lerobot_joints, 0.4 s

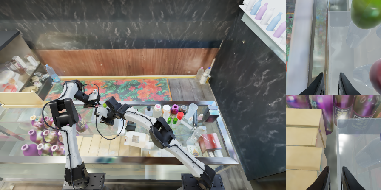R joints 53 159 143 -31 -28 -27, 336 274 40, -2 77 -64, 100 3 0, 15. L joints 14 145 125 -81 38 107, 461 322 38, 1 -62 -78, -100 -1 0, 19. Camera -106 -11 859, 63 2 -78, 1 -100 -1
{"right_j1.pos": 53.4, "right_j2.pos": 158.6, "right_j3.pos": 143.0, "right_j4.pos": -31.3, "right_j5.pos": -28.5, "right_j6.pos": -26.8, "right_grip.pos": 15, "left_j1.pos": 14.4, "left_j2.pos": 144.6, "left_j3.pos": 125.4, "left_j4.pos": -81.1, "left_j5.pos": 37.5, "left_j6.pos": 107.0, "left_grip.pos": 20}

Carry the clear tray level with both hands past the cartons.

{"right_j1.pos": 53.3, "right_j2.pos": 153.6, "right_j3.pos": 141.6, "right_j4.pos": -30.3, "right_j5.pos": -28.1, "right_j6.pos": -26.8, "right_grip.pos": 15, "left_j1.pos": 14.3, "left_j2.pos": 134.2, "left_j3.pos": 124.1, "left_j4.pos": -80.7, "left_j5.pos": 38.2, "left_j6.pos": 106.6, "left_grip.pos": 21}
